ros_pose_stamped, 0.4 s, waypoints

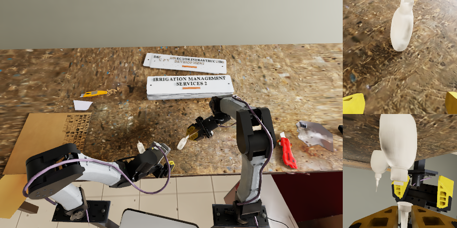R 298 -112 105, -31 80 -51, -88 -45 -16, 11. L 212 -6 64, 60 -57 -56, -67 -74 5, 71. Camera -146 -37 914, 57 1 -82, 3 -100 1
right_pose: {position: {x: 0.2976, y: -0.1117, z: 0.1046}, orientation: {x: -0.761, y: 0.421, z: 0.381, w: 0.315}}
right_gripper: {position: 0.0109}
left_pose: {position: {x: 0.2124, y: -0.0062, z: 0.0641}, orientation: {x: 0.829, y: -0.306, z: 0.429, w: 0.186}}
left_gripper: {position: 0.0705}

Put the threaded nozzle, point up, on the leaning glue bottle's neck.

right_pose: {position: {x: 0.3032, y: -0.1035, z: 0.1156}, orientation: {x: -0.719, y: 0.448, z: 0.417, w: 0.329}}
right_gripper: {position: 0.0000}
left_pose: {position: {x: 0.2565, y: -0.0390, z: 0.0595}, orientation: {x: 0.719, y: -0.302, z: 0.603, w: 0.167}}
left_gripper: {position: 0.0759}
